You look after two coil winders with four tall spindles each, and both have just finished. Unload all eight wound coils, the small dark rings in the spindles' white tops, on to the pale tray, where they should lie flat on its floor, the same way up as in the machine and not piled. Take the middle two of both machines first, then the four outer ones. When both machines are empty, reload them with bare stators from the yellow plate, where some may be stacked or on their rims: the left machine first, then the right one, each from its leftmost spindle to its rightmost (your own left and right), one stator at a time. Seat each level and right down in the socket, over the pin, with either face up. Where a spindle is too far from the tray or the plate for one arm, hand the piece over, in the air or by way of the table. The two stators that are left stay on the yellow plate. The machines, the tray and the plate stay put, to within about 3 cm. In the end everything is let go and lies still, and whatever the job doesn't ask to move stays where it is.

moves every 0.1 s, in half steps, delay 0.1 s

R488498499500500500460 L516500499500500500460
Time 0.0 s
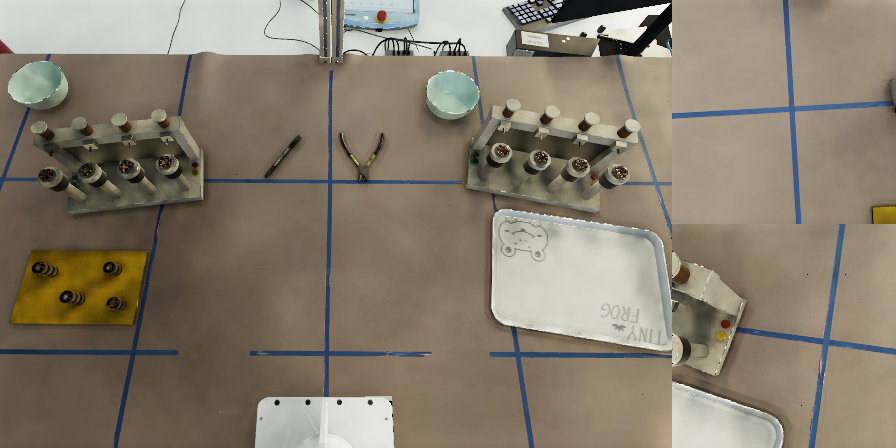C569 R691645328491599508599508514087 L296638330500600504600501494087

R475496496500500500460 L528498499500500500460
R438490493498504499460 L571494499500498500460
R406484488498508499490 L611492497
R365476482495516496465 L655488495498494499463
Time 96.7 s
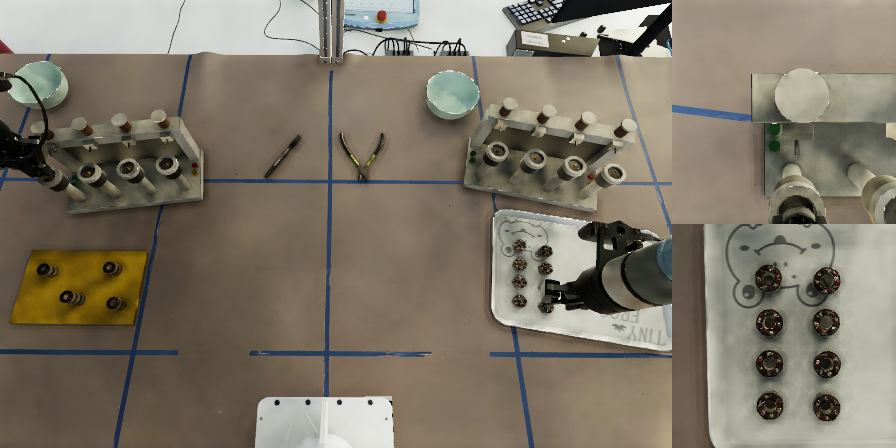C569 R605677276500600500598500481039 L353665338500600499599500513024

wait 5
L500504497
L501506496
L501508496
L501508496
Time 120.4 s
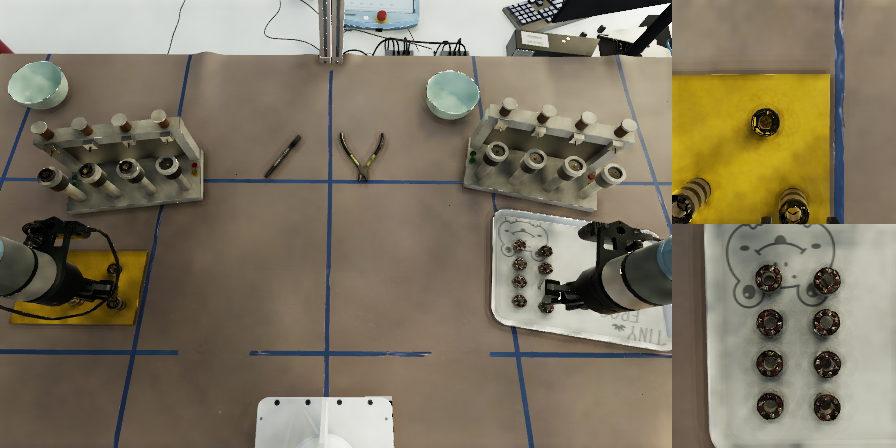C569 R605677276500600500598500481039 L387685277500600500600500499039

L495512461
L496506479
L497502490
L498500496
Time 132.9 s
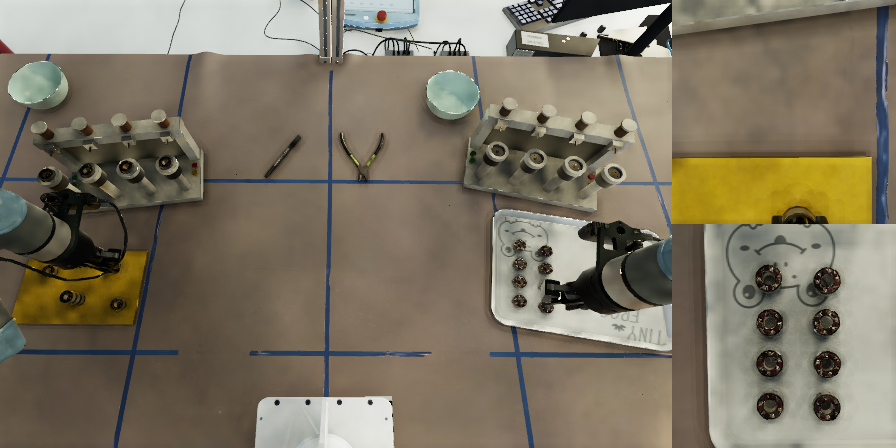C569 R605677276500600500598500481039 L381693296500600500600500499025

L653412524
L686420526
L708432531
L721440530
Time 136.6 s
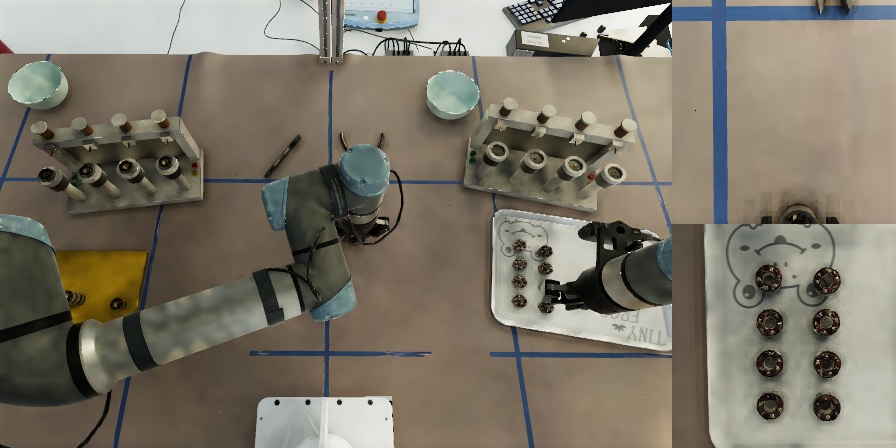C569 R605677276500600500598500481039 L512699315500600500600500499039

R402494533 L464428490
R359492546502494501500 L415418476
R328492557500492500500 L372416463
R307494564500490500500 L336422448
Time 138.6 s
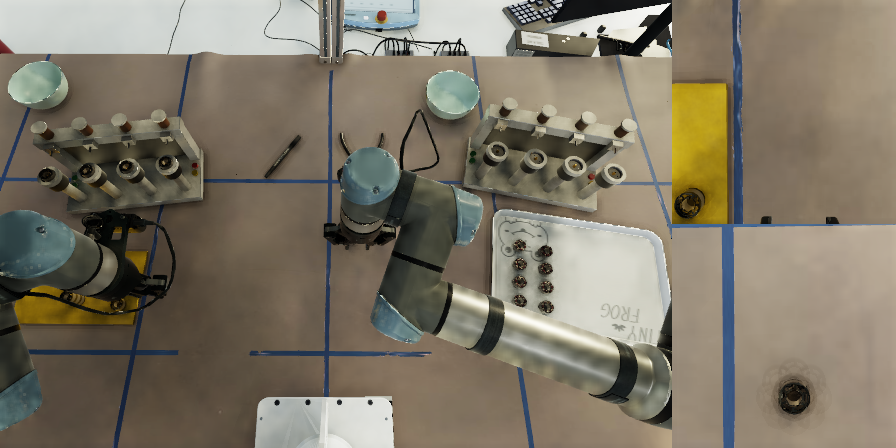C569 R512689308500600500600500499039 L409680279500600500600500499039

R492508501 L350556446
R496504499 L391556462
L424556475
L454542485
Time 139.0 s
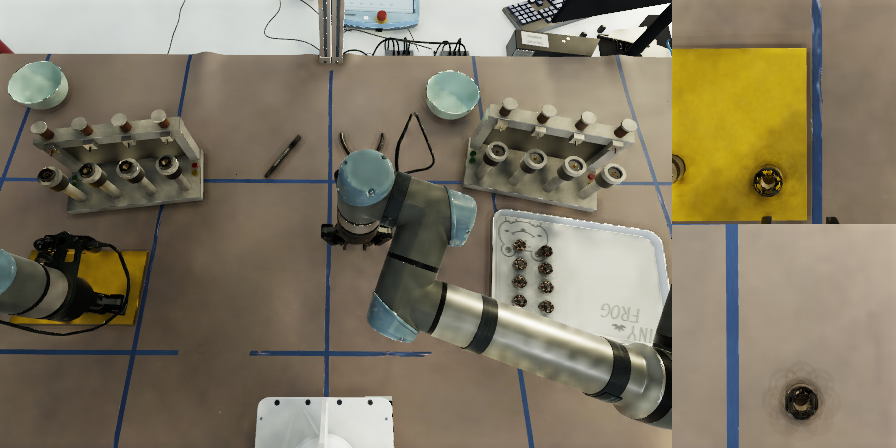C569 R511691308500600500600500499039 L391686272500600500600500499039

L472528491
L484516495
L490508497
L493504500
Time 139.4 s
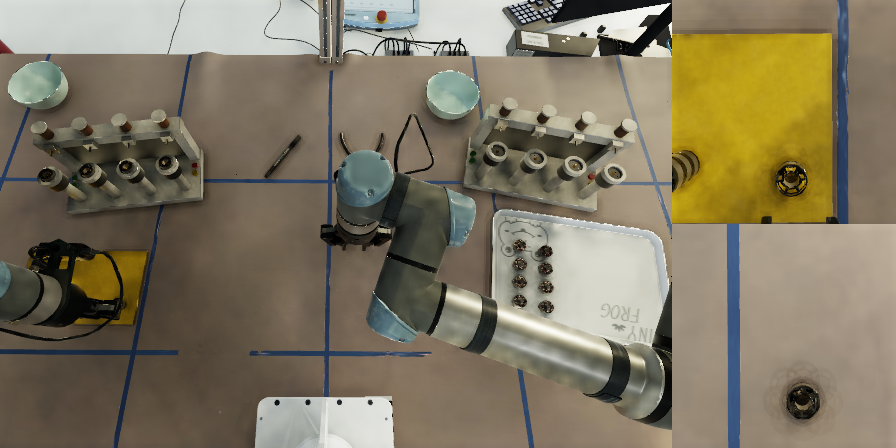C569 R511691308500600500600500499039 L387690271500600500600500499039

L493504500
L496502499
L496502499
hold
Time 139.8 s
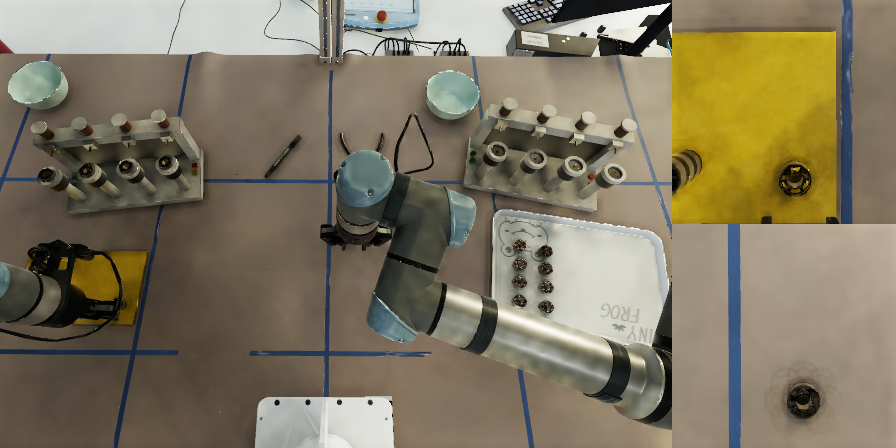C569 R510691308500600500600500499039 L386691271500600500600500499039

hold
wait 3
R500508513
R501514526
R500528540
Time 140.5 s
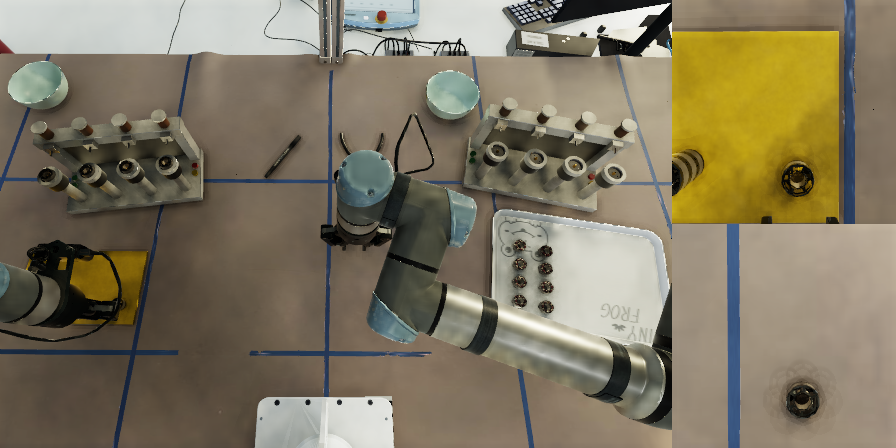C569 R511691308500600500600500499039 L386691271500600500600500499039

R500538550
R497542543
R497544533
R499536522
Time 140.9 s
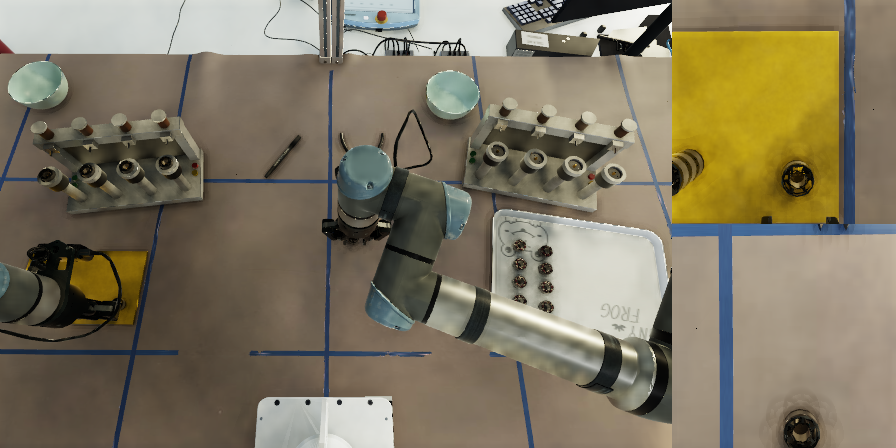C569 R511695313500600500600500499039 L386691271500600500600500499039

R497528513
R497516508500498500461
R496508505500498500461
R496502502500498500461
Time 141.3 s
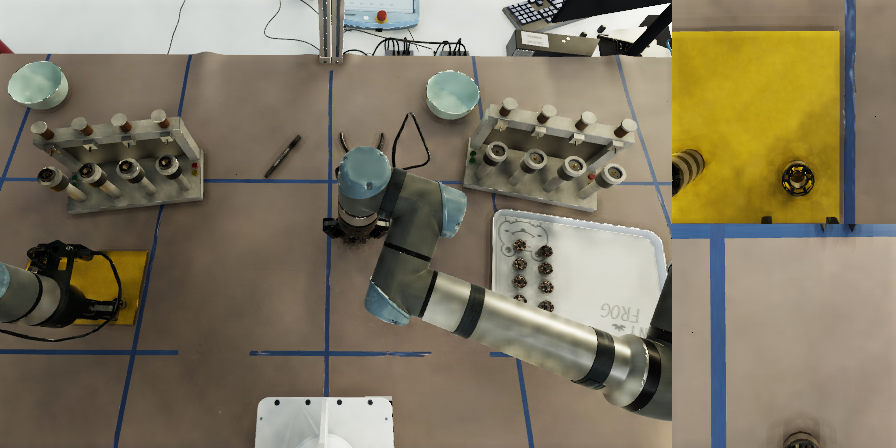C569 R511699315500600500600500499039 L386691271500600500600500499039

R496500502
R496498502499500502473
R497498500499500502475
R497498500499500502475
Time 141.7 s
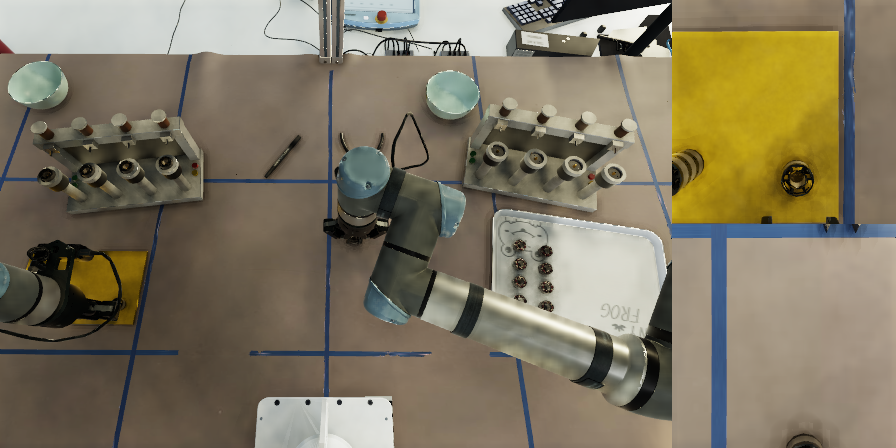C569 R511699315500600500600500499025 L386691271500600500600500499039

R499498502500500500475
hold
hold
hold
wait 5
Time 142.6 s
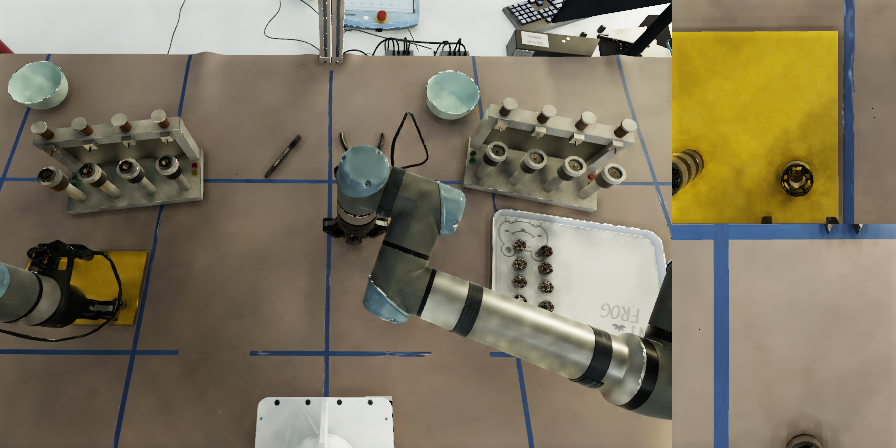C569 R511699315500600500600500499025 L386691271500600500600500499039

R498488499
R500474497
R517448508
R537426518500502500490
R581408539500506500490
R617398557500508500490
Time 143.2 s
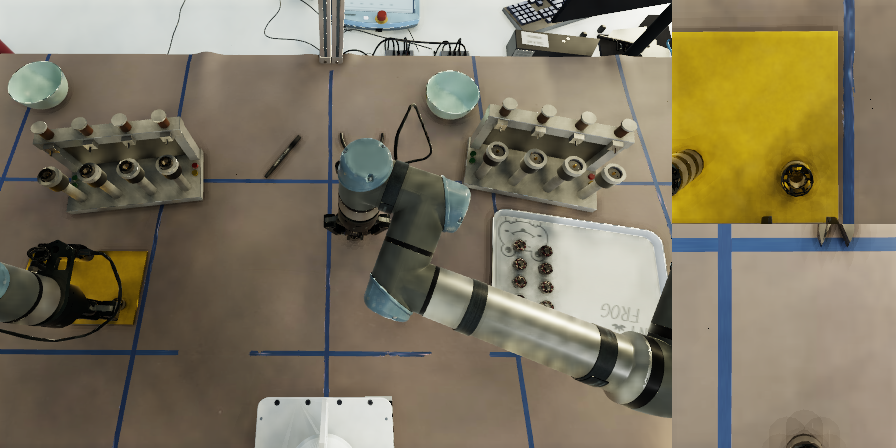C569 R512694316500600500600500499025 L386691271500600500600500499039

R650398574500512500490
R672400584499514502490
R685406591499516502490
R692408594499518502490
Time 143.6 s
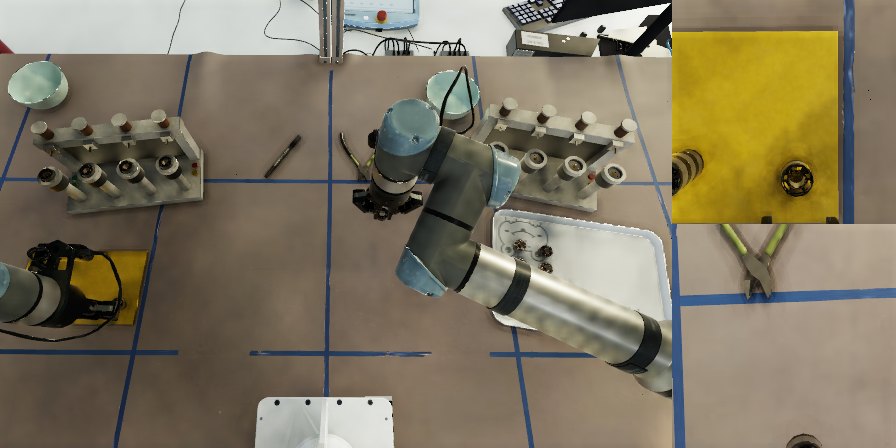C569 R528682324500600500600500495025 L386691271500600500600500499039

R697412595500520500490
R697412595500520500490
R698416596500520500490
R698418596500518500490
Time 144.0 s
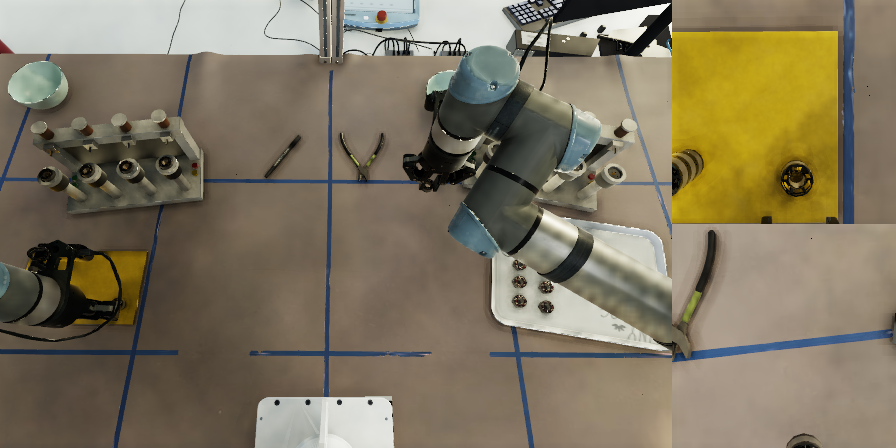C569 R551671336500600500599500487025 L386691271500600500600500499039

R689430592500516500490
R677442585500512500490
R648466570500510500490
R623490556499506502490
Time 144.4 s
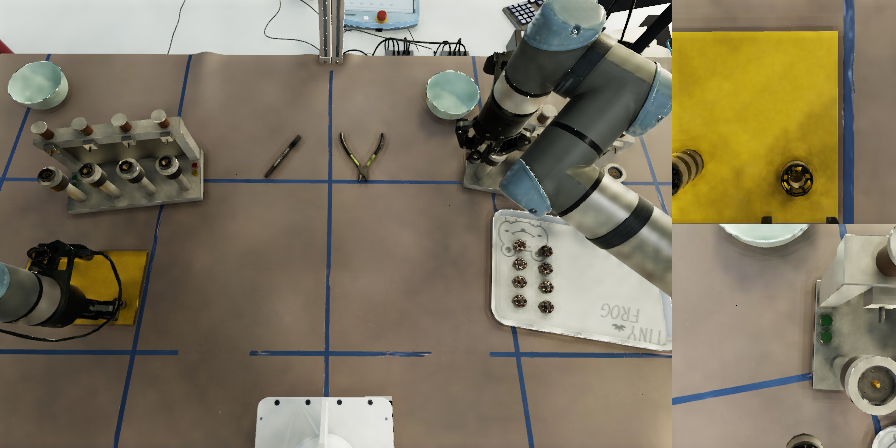C569 R574662347500600500598500481025 L386691271500600500600500499039

R584512539
R555526524
R530528513
R518528506
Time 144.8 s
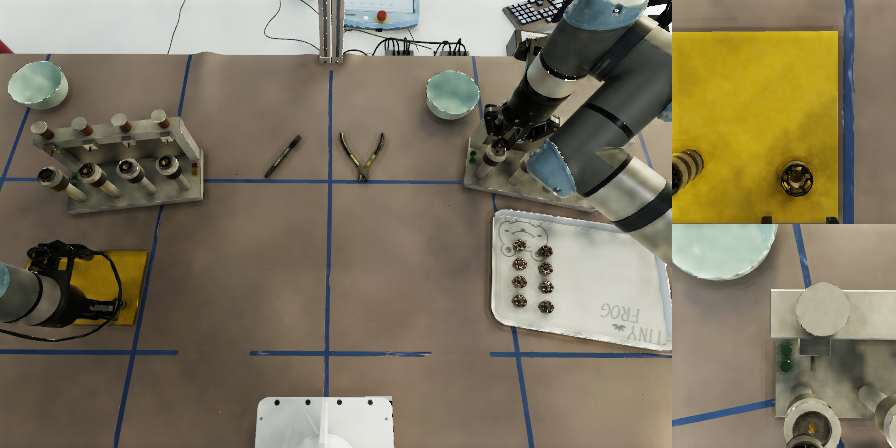C569 R585662353500600500598500479025 L386691271500600500600500499039

R510520503
R506514499
R504510498
R502506497
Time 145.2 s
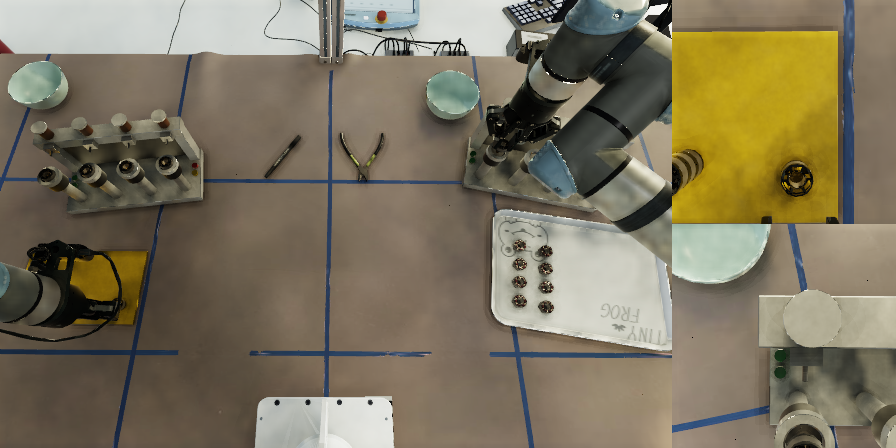C569 R587664354499600500598501479025 L386691271500600500600500499039

R500506497
R500504497
R500504497
hold
hold
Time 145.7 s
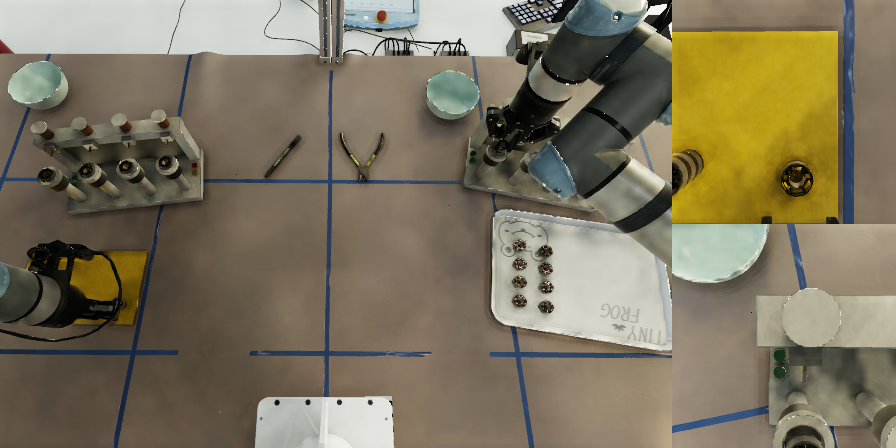C569 R587665354499600500598501479025 L386691271500600500600500499039

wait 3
R500502500
R500506500
R500510500
R502512501
R502512501
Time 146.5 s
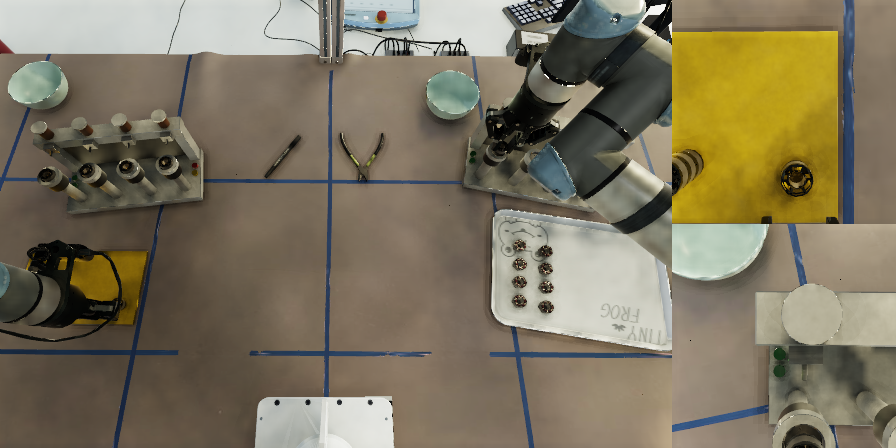C569 R587666353499600500598501479025 L386691271500600500600500499039

R502512501
R500510503
R500510503
R500508503
